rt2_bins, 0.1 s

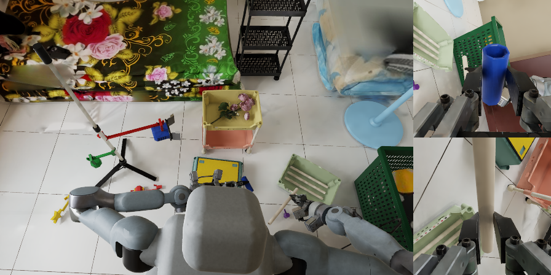R 284 -377 312, 50 31 -81, 62 52 58, 15. L 298 -135 449, 32 -93 -18, -21 -26 94, 24. Camera -48 40 1535, 45 1 -89, 6 -100 2

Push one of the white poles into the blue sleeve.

0 126 134 134 130 122 137 255 132 124 138 119 126 131 255
